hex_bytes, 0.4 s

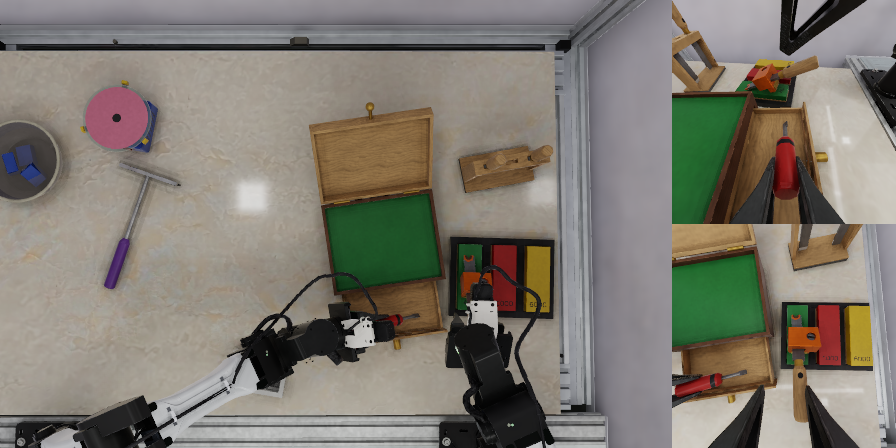R 237 1092 -115, 0 87 50, 100 1 -1, 41. L 94 1152 -126, 88 45 14, 16 0 -99, 19. Camera 1230, 1 100 5, 100 -1 0

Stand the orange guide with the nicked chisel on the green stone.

9E36F689182A8A77D69157D18058187FD808804FFF
